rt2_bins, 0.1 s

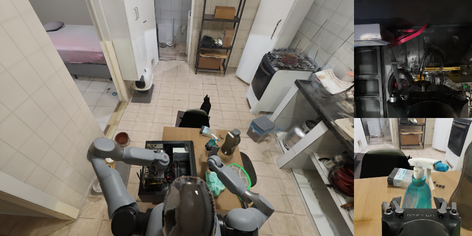R 657 -249 115, 85 -14 -50, -16 -99 0, 74. L 340 142 78, -1 -2 -100, -9 100 -2, 6. Camera -89 33 1241, 67 3 -74, 6 -100 2

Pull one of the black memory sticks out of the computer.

0 125 128 130 128 128 128 67 132 128 128 128 126 128 236
